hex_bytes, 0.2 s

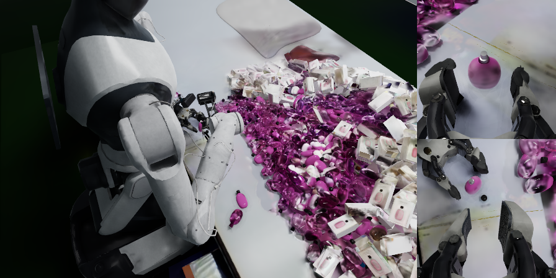R 5 786 648, -21 70 68, 95 0 30, 34. L -44 884 703, 84 26 -47, -49 0 -87, 63. Camera 919, 0 82 58, 100 0 0

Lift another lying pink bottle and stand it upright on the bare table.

800800800800800800B5D8807D76FD82B6537AF76D
